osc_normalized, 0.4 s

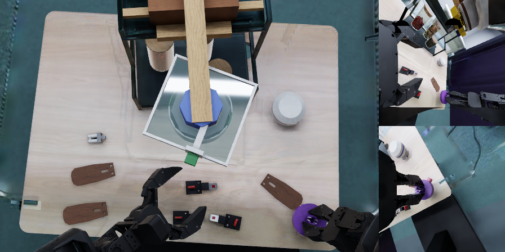R 186 -234 77, 13 22 -97, -87 49 -1, 24. L 248 47 134, 64 -62 -46, -77 -56 -32, 101. Camera 167 53 1206, 20 1 -98, 6 -100 0

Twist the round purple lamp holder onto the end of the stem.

[0.106, 0.323, 0.079, 0.175, 0.068, -0.208, 0.85, 0.000, 0.000, 0.000, 0.000, 0.000, 0.000, -0.86]
